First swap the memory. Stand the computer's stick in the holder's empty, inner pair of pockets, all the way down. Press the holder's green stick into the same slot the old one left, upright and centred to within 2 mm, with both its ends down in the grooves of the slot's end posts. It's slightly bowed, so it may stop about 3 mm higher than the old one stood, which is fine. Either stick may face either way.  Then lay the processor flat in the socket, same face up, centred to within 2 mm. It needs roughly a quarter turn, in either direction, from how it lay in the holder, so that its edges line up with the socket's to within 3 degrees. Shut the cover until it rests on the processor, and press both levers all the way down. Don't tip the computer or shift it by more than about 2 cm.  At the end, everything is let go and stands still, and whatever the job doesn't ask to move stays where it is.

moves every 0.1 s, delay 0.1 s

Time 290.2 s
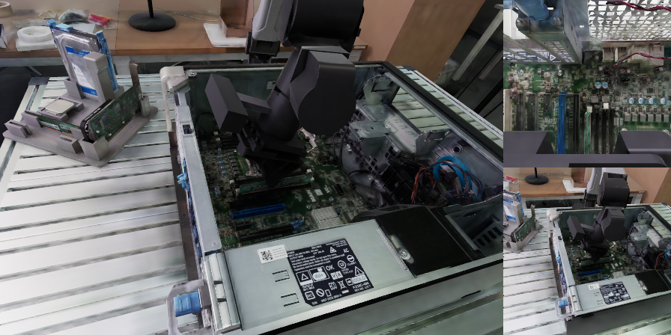C546 R516585324470594487473505596020

R500503501
hold
hold
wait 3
R500501501501500500481
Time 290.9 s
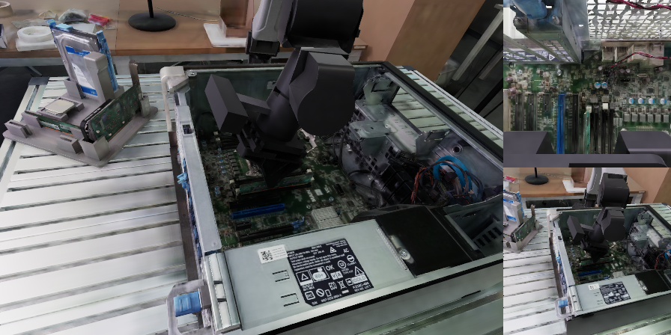C546 R516586325470595487473505596020

R500502501501500500481
R500501501500500500493
hold
R500502500500500499500
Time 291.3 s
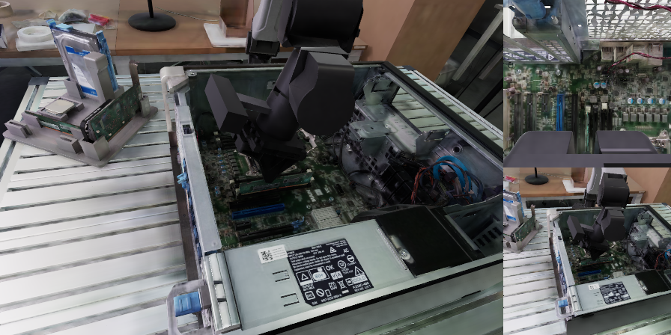C546 R516585325470595487473504596000

R500503500
R500503500
R500504501501500498500
R500504501
R500504500
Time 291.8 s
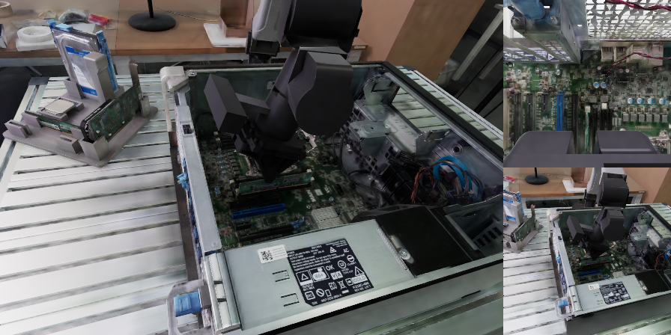C546 R516586325471595488473504596000

R500504500
R500504500
R500504500
R500504500
R500504500
R500503500
R500503500
R500503500
R500503500
R500503500
R500503500
R500503500
R500503500
R500503500
R500503500
R499504500500500499500
R499504500
R498504500501500498500
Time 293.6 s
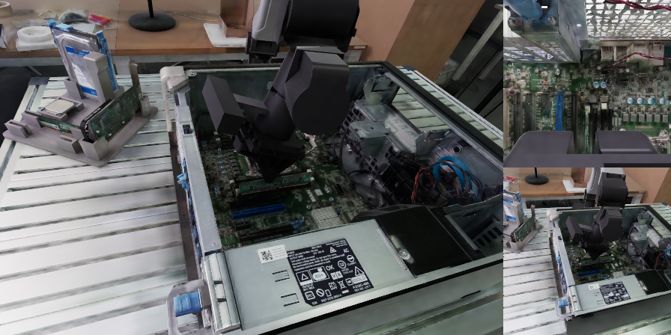C546 R516586325473595488473505596000

R498504500
R498504500
R498504500
R498504500
